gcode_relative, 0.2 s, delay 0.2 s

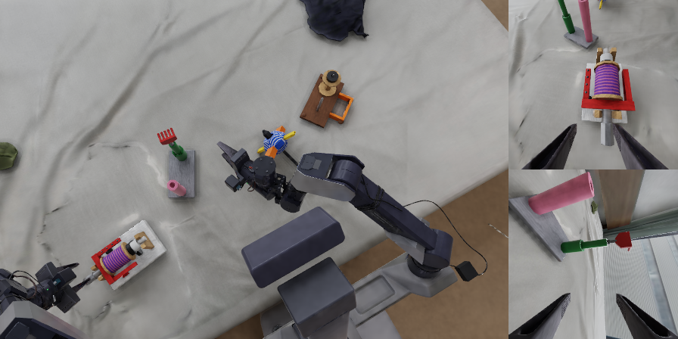R 490 -23 140, 91 30 -28, 29 -1 96, 60. L 377 466 151, 15 -35 -92, -98 -19 -9, 46. Camera 222 29 1070, 19 -11 -98, -50 -87 0

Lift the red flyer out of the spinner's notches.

T1 G91 G1 X0.0 Y0.0 Z0.0 A0.0 B0.0 C0.0 S60.4
T2 G91 G1 X-2.4 Y5.2 Z-1.9 A0.3 B0.3 C-0.9 S45.5
